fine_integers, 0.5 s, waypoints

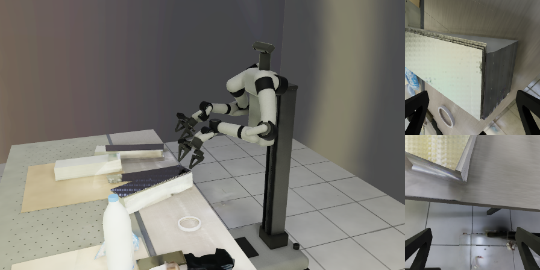R 429 -284 89, 73 -13 -67, 3 -98 22, 89. L 535 167 107, 61 24 -75, -70 -28 -66, 89. Base. Camera 1048 1776 868, -33 -88 -34, -94 35 0
42857,-28447,8948,27065,1629,11611,8942,53502,16658,10650,-20723,13975,-5269,8949,0,0,0

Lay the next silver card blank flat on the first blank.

42860,-28426,8943,27066,1636,11618,8934,54951,17601,10379,-20744,13827,-5204,8986,-2,8,0
